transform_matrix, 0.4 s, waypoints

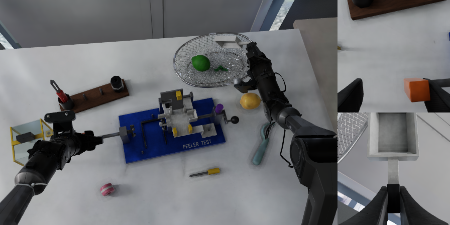R 619 -294 151, 99 14 -3, -5 58 81, 12. L 371 253 99, 47 2 -88, 5 -100 0, 66. Camera 84 9 893, 41 -3 -91, -7 -100 0
right matrix: -0.131 -0.052 0.990 0.619 0.800 0.584 0.136 -0.294 -0.585 0.810 -0.035 0.151; gripper: 0.012
left matrix: 0.883 0.050 0.467 0.371 0.044 -0.999 0.023 0.253 0.468 0.001 -0.884 0.099; gripper: 0.066

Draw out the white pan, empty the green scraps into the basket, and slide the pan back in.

right matrix: -0.124 -0.065 0.990 0.618 0.805 0.577 0.138 -0.292 -0.580 0.814 -0.019 0.153; gripper: 0.000
left matrix: 0.886 0.044 0.461 0.371 0.034 -0.999 0.029 0.253 0.462 -0.010 -0.887 0.099; gripper: 0.065
